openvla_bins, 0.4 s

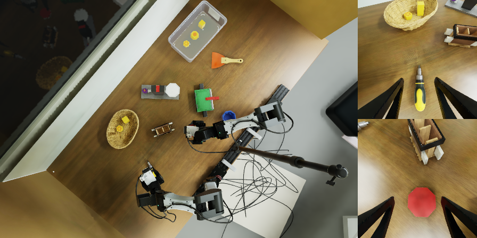R 66 76 1367, -61 7 79, 1 -100 9, 81. L -158 281 1305, -35 -56 76, 86 -50 3, 54. Camera 1424, 0 -6 -100

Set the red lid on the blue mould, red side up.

128 128 128 128 127 128 226 128 128 128 128 128 128 150
